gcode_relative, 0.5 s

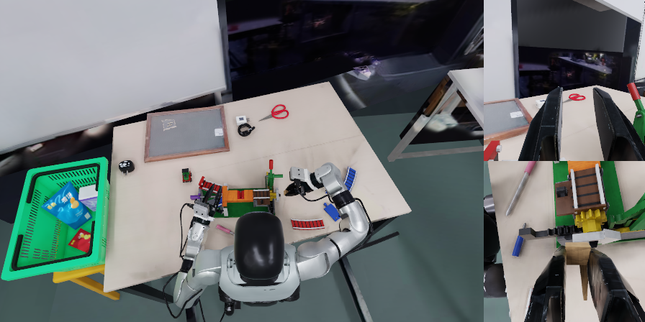R 280 -119 136, -8 72 -69, 98 -6 -17, 18. L 274 139 192, 86 -38 34, -42 -91 4, 23. Camera -153 31 1095, 51 2 -86, -1 -100 -2

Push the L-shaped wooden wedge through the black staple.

T1 G91 G1 X9.5 Y36.8 Z55.7 A28.3 B14.4 C-12.0 S0.0
T2 G91 G1 X0.0 Y-75.2 Z6.9 A12.9 B-18.0 C-5.0 S21.7
